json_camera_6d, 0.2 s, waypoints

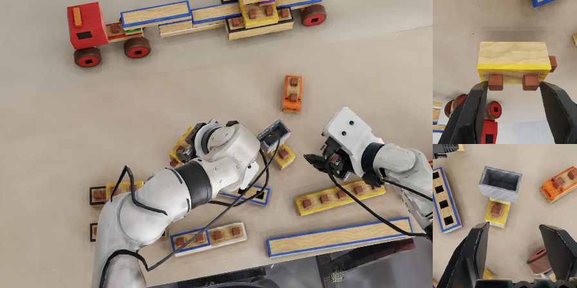R 169 4 865, -57 -16 81, 59 -76 26, 47. L -45 0 900, -40 0 92, -60 75 -27, 45. Camera 929, 0 -32 -95
{"right": {"position": [0.169, 0.004, 0.865], "rotation": [-0.573, -0.625, -0.531, 0.591, -0.763, 0.260], "gripper": 0.047}, "left": {"position": [-0.045, 0.000, 0.900], "rotation": [0.690, 0.657, 0.303, -0.601, 0.753, -0.266], "gripper": 0.045}}

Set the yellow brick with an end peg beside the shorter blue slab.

{"right": {"position": [0.168, 0.004, 0.865], "rotation": [-0.573, -0.625, -0.531, 0.591, -0.763, 0.260], "gripper": 0.047}, "left": {"position": [-0.043, 0.000, 0.910], "rotation": [0.712, 0.625, 0.319, -0.566, 0.781, -0.266], "gripper": 0.000}}
